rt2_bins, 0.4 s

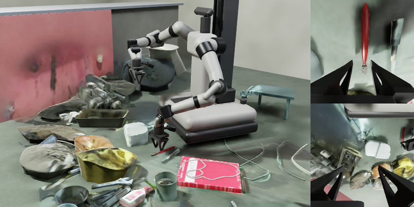R 359 -162 322, 0 3 -100, 0 100 3, 89. L 350 209 34, 0 -1 -100, -31 95 -1, 45. Camera 911 1700 876, -32 -88 -34, -94 34 0

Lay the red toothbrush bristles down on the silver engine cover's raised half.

0 128 128 128 128 128 128 3 127 128 126 128 128 128 126
